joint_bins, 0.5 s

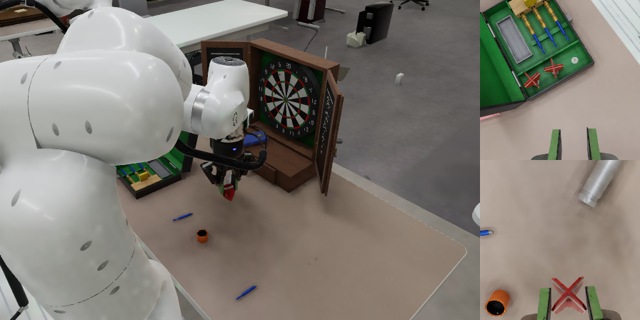R joints -24 -11 60 -135 15 131 -45, 396 -105 97, 1 5 -100, 96 -28 -1, 28. L joints -30 -32 39 -133 -6 92 126, 343 414 224, -25 -44 -86, -87 50 0, 25. Camera -81 -697 720, 54 61 -58, 75 -66 0

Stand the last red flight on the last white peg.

143 128 129 128 150 145 118 1 128 127 128 128 129 127 128 75
